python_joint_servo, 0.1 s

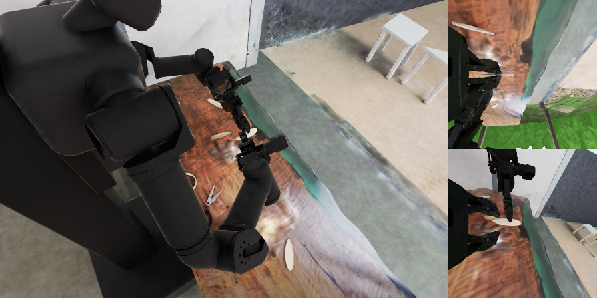R joints -5 -41 33 -103 -94 33 -14, 385 -62 122, 41 66 -63, 5 -70 -71, 42. L joints -24 18 -25 -76 94 63 29, 426 -13 104, 16 -65 -74, 1 -75 66, 4. Camera -21 -528 960, 30 47 -83, 84 -54 0
right.servo_j([-0.087, -0.722, 0.575, -1.796, -1.637, 0.574, -0.240])
right.gripper.move(0.042)
left.servo_j([-0.415, 0.322, -0.442, -1.333, 1.639, 1.091, 0.509])
left.gripper.move(0.004)

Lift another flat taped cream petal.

right.servo_j([-0.074, -0.824, 0.560, -1.824, -1.610, 0.610, -0.185])
right.gripper.move(0.060)
left.servo_j([-0.410, 0.344, -0.475, -1.375, 1.671, 1.076, 0.567])
left.gripper.move(0.000)
